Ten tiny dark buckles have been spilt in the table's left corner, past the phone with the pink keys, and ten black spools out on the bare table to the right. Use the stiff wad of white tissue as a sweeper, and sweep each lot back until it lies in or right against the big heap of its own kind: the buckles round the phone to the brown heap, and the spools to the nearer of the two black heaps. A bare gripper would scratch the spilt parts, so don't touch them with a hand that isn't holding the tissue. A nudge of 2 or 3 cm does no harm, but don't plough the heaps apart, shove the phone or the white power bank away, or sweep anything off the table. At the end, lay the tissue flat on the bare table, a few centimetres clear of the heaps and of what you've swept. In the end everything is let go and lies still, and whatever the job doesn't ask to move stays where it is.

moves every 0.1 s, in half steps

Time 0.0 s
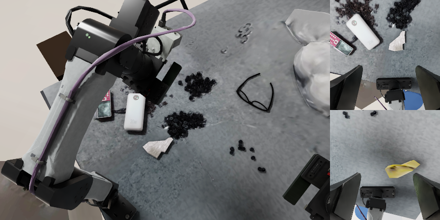C564 R578629259529589536580498440087 L492629327530589535578498438087

L504520488497510502500
L507538475495520506500
L512558460491534508500
L518558451496544508500
L515534463501536502500
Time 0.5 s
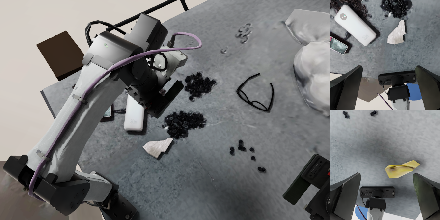C564 R578629259529589536580498440087 L492641321527594523570498428087

L518534466501538502500
L519542468501542502500
L516538470498536501500
L516544470498538501500
L517550471499542503500
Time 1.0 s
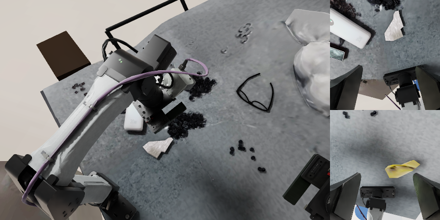C564 R578629259529589536580498440087 L494650316526595515556498417087

L515540473499536503500
L514546471499538503500
L516552474499540503500
L512544475499534503500
L511548478501538504500
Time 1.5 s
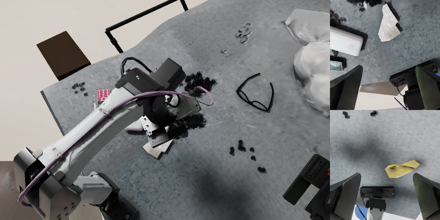C564 R578629259529589536580498440087 L495663310521598506535498406087

L511556480501540504500
L509548482499534506500
L507554483500538507500
L509562489501540509500
L504556488500534510500
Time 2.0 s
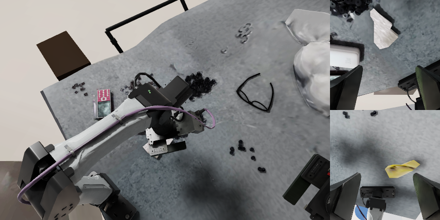C564 R578629259529589536580498440087 L496675306517598500515497401087

L502562492502536513500
L502566496504538512500
L501560494502534513500
L501556497501526509500
L501548502503516505500
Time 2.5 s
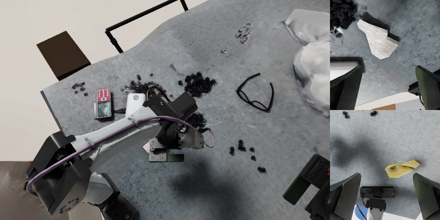C564 R578629259529589536580498440087 L497687304512599498498498400087

L500546500502512503500
L498542497501510504500
L499532498501508504500
L498526497499508503500
L498524497499506503500
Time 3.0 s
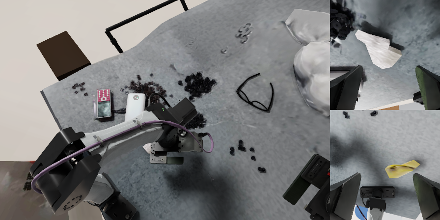C564 R578629259529589536580498440087 L497693305512599499495500400087

L494524495498506504500
L494524495498506504500
L494524495498506504500
L494520492498504504500
L493516493496504505500
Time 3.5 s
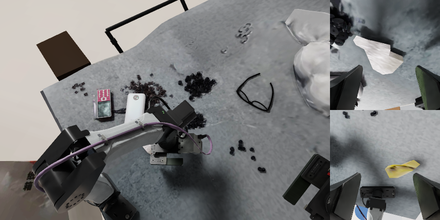C564 R578629259529589536580498440087 L498697305512599500494500400087

L493510493496504505500
L493508493496504505500
L492506491496504505500
L492506491496504505500
L490506490497504507500
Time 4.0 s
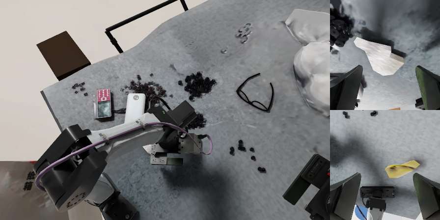C564 R578629259529589536580498440087 L498697305512599500494501400087

L490506490497504507500
L490506490497504507500
L489506488495504506500
L488506489495504506500
L488506489495504506500
L490506490495504506500
L490506490496504505500
L490504490496504505500
L490504490496504505500
L490504490496504505500
L490504490496504505500
L490504490496504505500
L490504490496504505500
L490504490496504505500
L492504491496504505500
L493502493496502505500
